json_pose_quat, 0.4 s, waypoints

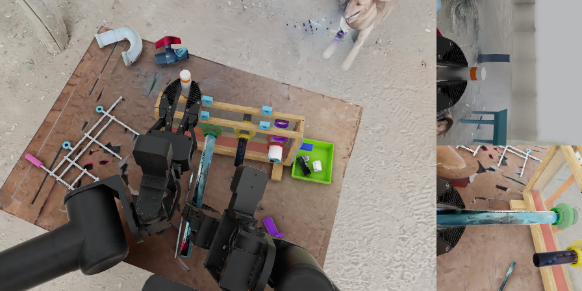R 297 112 103, 33 48 -81, 17 -88 -45, 22. L 469 199 259, 98 20 -3, 20 -98 -1, 18. Camera 151 5 845, 37 15 -92, 37 -93 0
{"right": {"position": [0.297, 0.112, 0.103], "rotation": [0.244, -0.951, -0.044, -0.185], "gripper": 0.022}, "left": {"position": [0.469, 0.199, 0.259], "rotation": [0.071, -0.713, -0.068, -0.694], "gripper": 0.018}}

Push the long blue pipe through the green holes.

{"right": {"position": [0.307, 0.114, 0.105], "rotation": [0.246, -0.950, -0.044, -0.186], "gripper": 0.000}, "left": {"gripper": 0.000}}
